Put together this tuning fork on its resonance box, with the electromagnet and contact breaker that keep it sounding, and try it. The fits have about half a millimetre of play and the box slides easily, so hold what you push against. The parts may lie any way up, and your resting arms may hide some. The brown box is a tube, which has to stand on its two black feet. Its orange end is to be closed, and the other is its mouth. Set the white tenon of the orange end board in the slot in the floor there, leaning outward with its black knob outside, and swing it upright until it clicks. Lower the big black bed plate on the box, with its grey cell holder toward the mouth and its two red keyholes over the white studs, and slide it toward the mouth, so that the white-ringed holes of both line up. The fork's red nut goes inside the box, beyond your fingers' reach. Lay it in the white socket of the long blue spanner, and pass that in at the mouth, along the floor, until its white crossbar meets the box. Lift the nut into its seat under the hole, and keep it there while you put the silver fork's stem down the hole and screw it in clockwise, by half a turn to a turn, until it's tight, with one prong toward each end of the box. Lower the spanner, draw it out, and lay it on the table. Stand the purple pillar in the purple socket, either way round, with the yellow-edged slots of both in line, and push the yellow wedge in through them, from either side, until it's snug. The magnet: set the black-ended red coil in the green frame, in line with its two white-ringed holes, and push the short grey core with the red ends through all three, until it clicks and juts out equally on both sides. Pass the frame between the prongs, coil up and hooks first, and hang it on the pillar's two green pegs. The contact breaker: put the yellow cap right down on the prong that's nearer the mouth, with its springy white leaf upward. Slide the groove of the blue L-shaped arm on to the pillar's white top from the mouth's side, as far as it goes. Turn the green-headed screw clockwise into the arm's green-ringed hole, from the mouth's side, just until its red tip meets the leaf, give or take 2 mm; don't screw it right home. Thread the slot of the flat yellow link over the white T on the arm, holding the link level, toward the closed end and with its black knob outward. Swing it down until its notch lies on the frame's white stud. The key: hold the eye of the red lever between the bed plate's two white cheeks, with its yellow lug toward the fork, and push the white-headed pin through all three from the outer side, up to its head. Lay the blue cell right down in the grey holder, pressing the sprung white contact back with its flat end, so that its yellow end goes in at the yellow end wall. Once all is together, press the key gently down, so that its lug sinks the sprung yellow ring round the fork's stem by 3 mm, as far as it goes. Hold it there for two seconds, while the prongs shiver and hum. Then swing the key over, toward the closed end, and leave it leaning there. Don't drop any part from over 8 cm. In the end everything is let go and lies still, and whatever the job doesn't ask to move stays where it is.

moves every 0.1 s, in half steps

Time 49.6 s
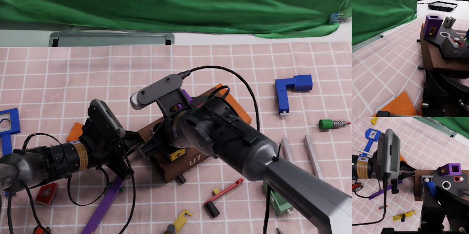C560 R495686347474588539583500555023 L482706354571550549556501417007

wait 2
R500500502
R500500504
R500506504
R500512502
R498516502
R498518502
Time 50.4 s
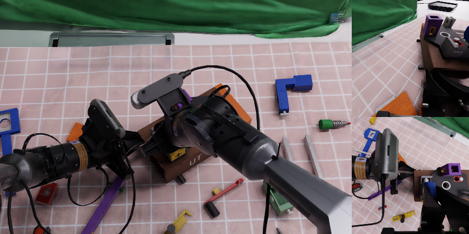C560 R495687347474588539583500555023 L482706354571550549556501417007

R496522502
R498522500
R498518500
R500514500
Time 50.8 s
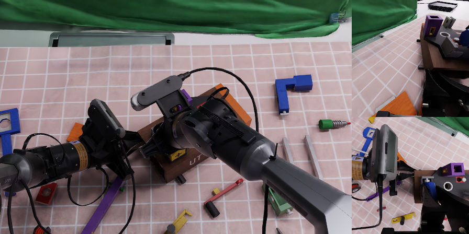C560 R495689347474588539583500555023 L482706354571550549556501417007

R500510500
R500508498
R500508498
R500510498
R500506500
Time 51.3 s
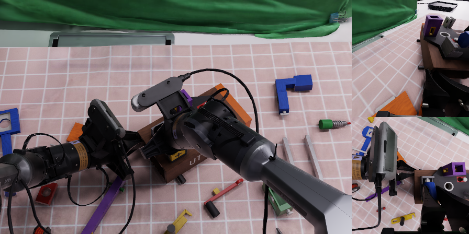C560 R495689347474588539583500555023 L482706354571550549556501417007

R498504500
hold
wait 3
R498500500504500502490
R496502502506500504490
